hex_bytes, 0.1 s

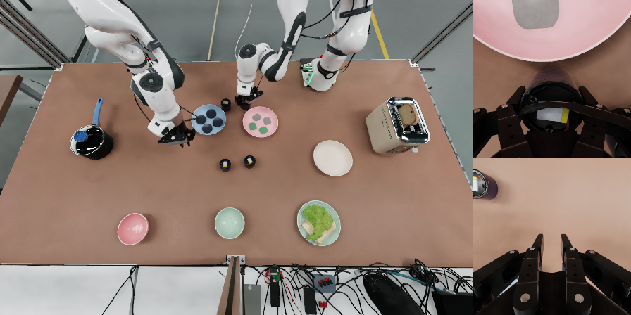R -250 782 348, 2 99 -14, -99 0 -16, 27. L 41 903 651, 0 100 0, -86 0 -52, 61. Camera 940, -1 94 33, 100 1 0

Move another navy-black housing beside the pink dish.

800800800800800800B3780180482080080080099A
